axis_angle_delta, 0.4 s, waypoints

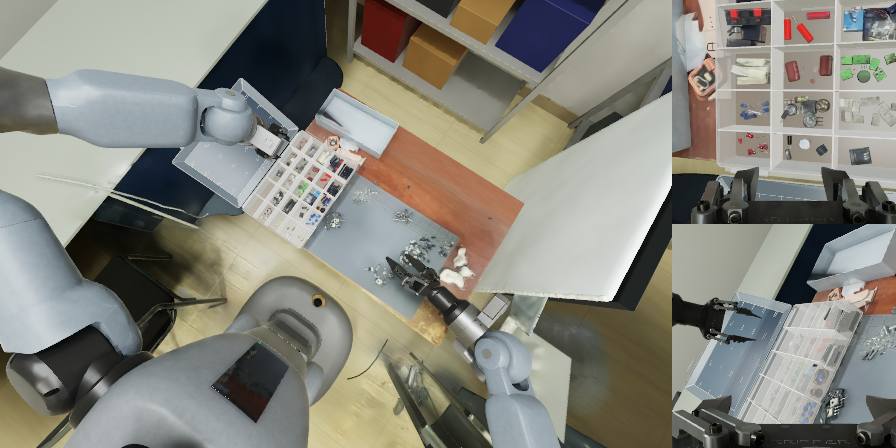R 415 -106 199, 22 90 -37, 45 -43 -78, 103. L 503 331 112, 29 -1 -96, -96 -2 -29, 51. Camera 297 -17 896, 14 11 -98, 58 -82 -1

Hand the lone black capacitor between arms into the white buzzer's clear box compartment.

right position: 0.0 0.0 0.0
left position: -0.8 -0.1 2.2; rotation: -0.26 -0.96 0.05 0.3; gripper: 10.3
